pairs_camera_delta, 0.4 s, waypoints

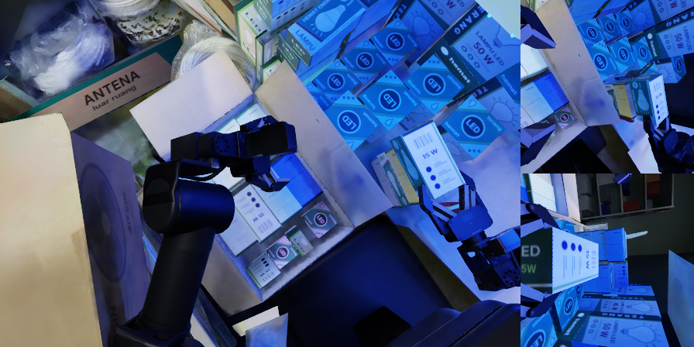R 357 14 886, -45 -87 20, 89 -44 8, 67. L 42 -36 836, 64 0 77, 11 99 -9, 93. Camera 1175, 0 -9 -100

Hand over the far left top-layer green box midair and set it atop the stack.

R: position x=+17 y=+10 z=+34 rotation rx=-1.7 ry=+3.4 rz=+2.4 grip=-5 | L: position x=+0 y=+0 z=+1 grip=+1
